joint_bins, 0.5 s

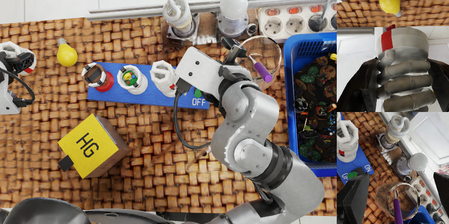R joints -60 -67 7 -30 10 81 67, 330 -165 253, 64 35 -68, 73 -53 43, 70. L joints -143 79 -125 14 39 -57 -28, 352 242 220, 56 5 -83, -5 100 3, 52. Camera 145 -202 853, 15 19 -97, 4 -98 -18

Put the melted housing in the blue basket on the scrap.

128 142 131 135 138 121 108 225 128 128 128 128 128 128 128 129
